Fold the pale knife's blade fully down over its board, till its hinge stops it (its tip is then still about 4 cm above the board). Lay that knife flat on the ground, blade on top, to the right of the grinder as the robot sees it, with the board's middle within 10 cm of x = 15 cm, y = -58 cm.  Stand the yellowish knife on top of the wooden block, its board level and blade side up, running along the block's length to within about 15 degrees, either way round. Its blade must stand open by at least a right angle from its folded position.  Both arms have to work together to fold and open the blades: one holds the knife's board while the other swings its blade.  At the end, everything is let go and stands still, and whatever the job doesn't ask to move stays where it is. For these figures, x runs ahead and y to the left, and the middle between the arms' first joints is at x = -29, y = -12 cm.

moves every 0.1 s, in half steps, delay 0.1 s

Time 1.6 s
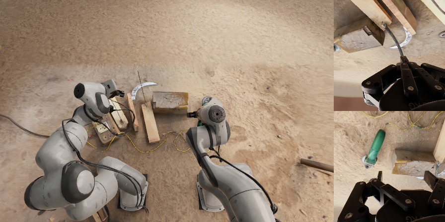C561 R538730373495588548400499491088e568668225 L424730415532578553410507544000e411650267

R457522502 L498518549504512498500
R461520502498498501500 L498514545505510496500
R447524500498496501500 L493518549506516495500
R428532500 L490528566507522492500
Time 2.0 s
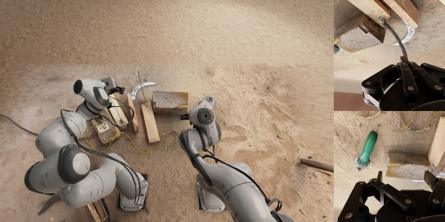C561 R528735373494588547401500488088e568664230 L424734425540575552416507554000e406649280

R457520502 L497516547503514497500
R461518500500498500500 L497514543503512497500
R447524500500496500500 L493520547505516498500
R428536500498494501500 L493528567506520495500
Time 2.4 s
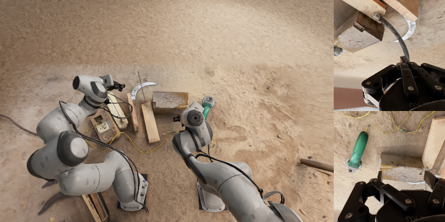C561 R517740372493588546401500486088e567659235 L423738435548573550423507563000e401652292

R457522502 L496516545505512496500
R461516502e476484524 L494516540505512496500
R449522499499498498500e470484526 L493518547505518496500
R429534499499496498500 L495526568506522493500
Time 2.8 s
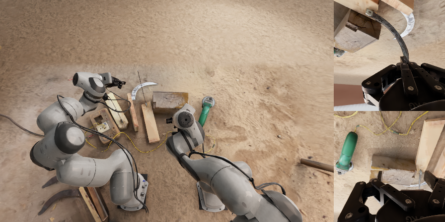C561 R507745372492589545401499484088e564654242 L422742445555569547431506572000e394657303

R459522505 L494518546503514497500
R462518504500498500500 L491516539504512498500
R451524498499496498500 L494516544504516498500
R429534499 L495526568506520493500
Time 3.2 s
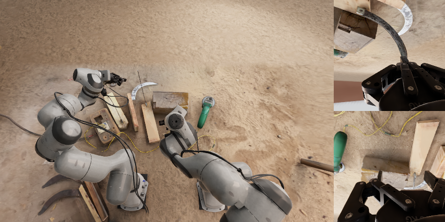C561 R497751371491589544402500481088e558651249 L421746454562566543440505580000e386667313

R459520507 L493522547503514497500
R461518506500498500500 L489514540504512498500
R449524499 L494510544504516498500
R429536499498496501500 L494526566506520495500
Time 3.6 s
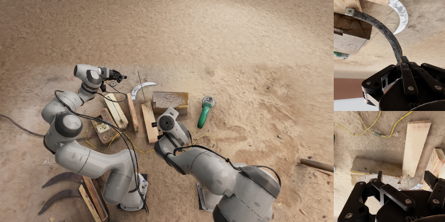C561 R486756371491590543402500479088e553648257 L421750464568563538449504586000e382679324

R459522505 L495526548505514496500
R465526505500498500500 L495520537503512497500
R458538499502496499500 L496518539504516498500
R439552497 L498538560505518496500
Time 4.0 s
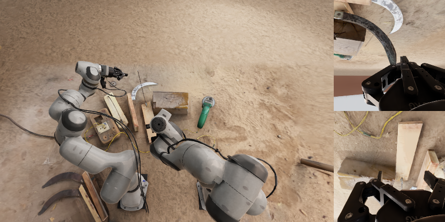C561 R477762371490590543403500477088e547646266 L420755473574560532459502591000e382691335

R466530507 L501534546503510497500
R478536505500500500500 L505530526502506499500
R482554499 L507532515501506502500
R473574499498498501500 L516558526502508499500
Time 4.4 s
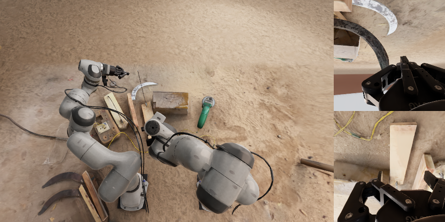C561 R469772370490590542403500476088e539647276 L421763481577558527467501594000e386705346

R484542507 L514546527
R490538502 L510534513
R494546496 L506526499
R500554500 L513538499
